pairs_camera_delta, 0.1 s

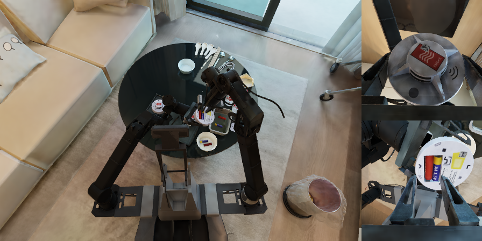R 104 -47 926, -31 40 86, 95 17 26, 34. L 112 -17 981, 88 33 -36, 47 -73 50, 96. Camera 1129, 0 -47 -88

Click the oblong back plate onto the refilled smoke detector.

R: position x=+35 y=-6 z=+14 rotation rx=-2.5 ry=+6.4 rz=+10.9 grip=+32 | L: position x=+0 y=-1 z=-2 rotation rx=+0.0 ry=+0.0 rz=-0.3 grip=-41
